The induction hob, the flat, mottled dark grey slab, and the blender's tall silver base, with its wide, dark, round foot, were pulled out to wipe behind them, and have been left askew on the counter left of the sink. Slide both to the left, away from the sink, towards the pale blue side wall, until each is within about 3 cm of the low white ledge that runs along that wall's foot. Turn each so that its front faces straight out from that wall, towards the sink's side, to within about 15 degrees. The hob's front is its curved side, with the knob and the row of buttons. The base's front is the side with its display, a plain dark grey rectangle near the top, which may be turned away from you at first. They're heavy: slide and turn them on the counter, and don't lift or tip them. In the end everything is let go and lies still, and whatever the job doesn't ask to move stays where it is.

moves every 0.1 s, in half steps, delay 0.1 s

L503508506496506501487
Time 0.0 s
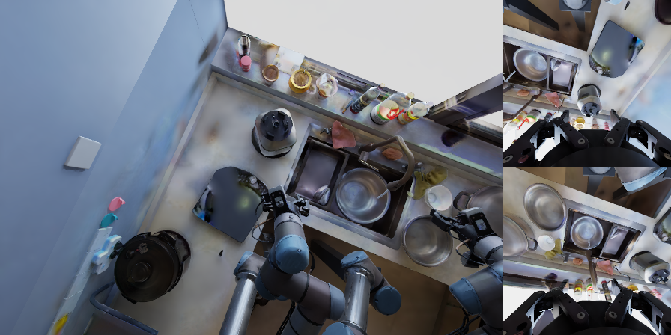C583 R664713239504588548401498513088 L526711254505588548401499512088

L508518511492514499487
L517544527478532504475
L526566542467550506475
L535594559456570514472
L544616571447586520476
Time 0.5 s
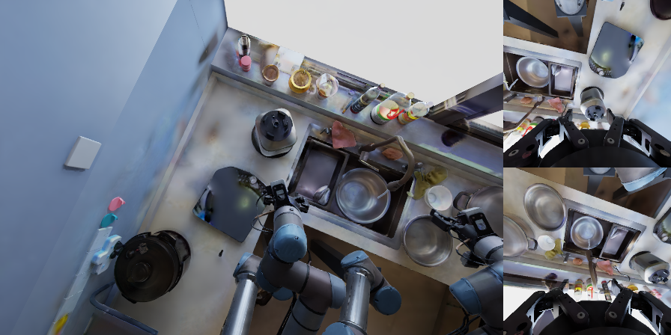C583 R664713239504588548401498513088 L528716257509591540403499523070

L547630579442598529472
L548638585441604535475
L548642587443606543473
L549644589446608550475
L549644591454608557472
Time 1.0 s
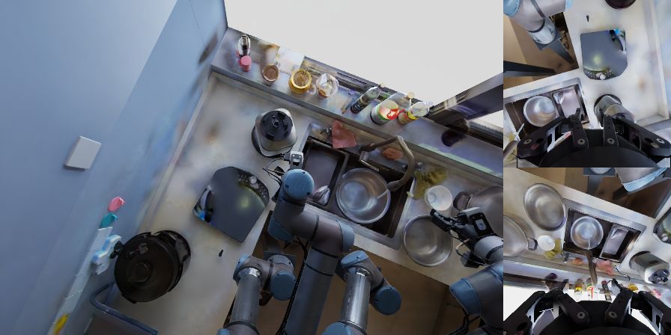C583 R664713239504588548401498513088 L535735269505600508426498567039

L549644593460610560475
L550644595467610565472
L550642597474610570475
L551642599485610572485
L553640600491610573488
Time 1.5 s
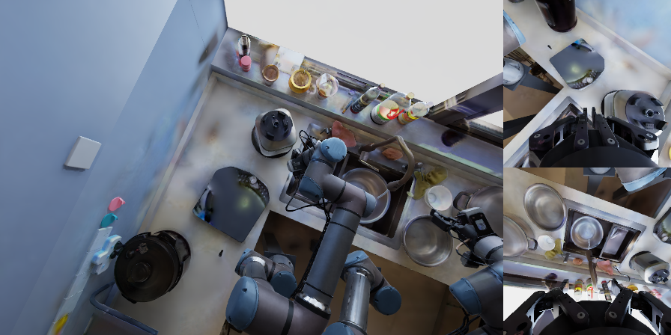C583 R664713239504588548401498513088 L542756282472596494475499597008

L553644602501606571500
L553644602506604568500
L552650608512594557500
L553654610515586546500
L552662617512574532500
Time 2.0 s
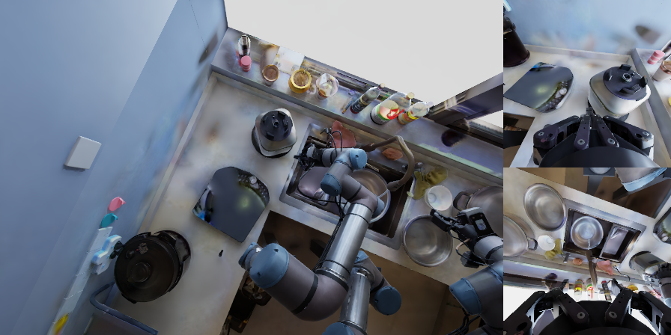C583 R664713239504588548401498513088 L550778298443580519530499595000

L551668621510566521500
L546664616506554513500
L542658610503546508500
L533628590501534504500
L523600569500526502500
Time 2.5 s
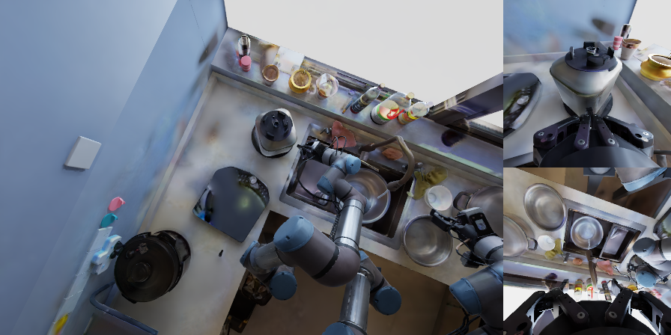C583 R664713239504588548401498513088 L557803316445572541560500580000

L515564546500516502500
L509538529500510500500
L503520516
L501510508
L501506504
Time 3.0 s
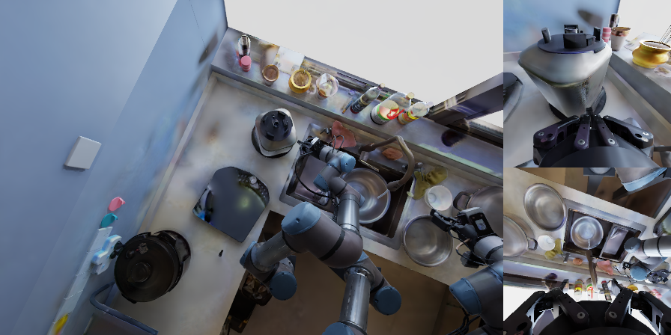C583 R664713239504588548401498513088 L560812323448572546566500575000

L500504502
hold
hold
hold
hold
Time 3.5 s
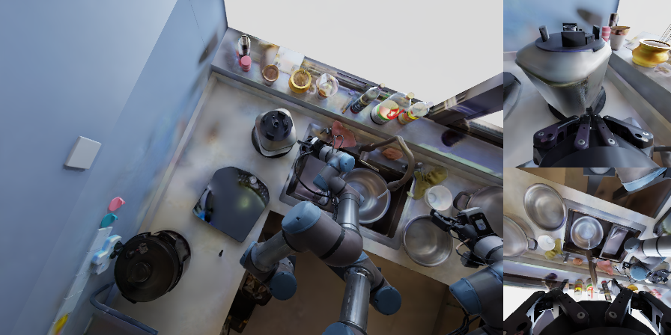C583 R664713239504588548401498513088 L560813323448572546567500574000

hold
L497524515500494500500
L494548532500490500500
L490572547500486500500
L488586555500482500500
L485584552500486502500
L484576544500490502500
L485556529
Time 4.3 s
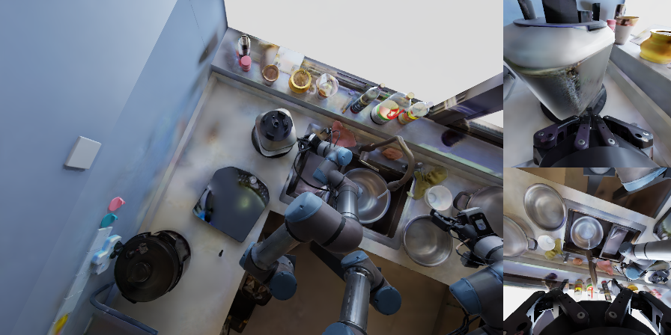C583 R664713239504588548401498513088 L558823330445572543562500579000

L489536516
L491516508
L492502501
L493492495
L491484494
